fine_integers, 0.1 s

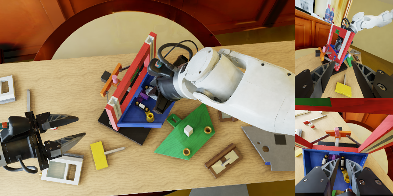R 406 -37 158, 25 46 -85, 85 -52 -4, 18. L 314 151 213, 20 -95 -22, -90 -27 35, 43. Camera 110 14 1064, 29 -4 -96, -12 -99 0
40611,-3741,15770,-24242,-13377,-6584,1772,31420,15050,21313,16808,-9134,9899,4332

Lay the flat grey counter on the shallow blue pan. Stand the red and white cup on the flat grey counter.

40309,-4207,16627,-24242,-13377,-6584,1764,32253,15240,22462,18710,-8804,8996,4334
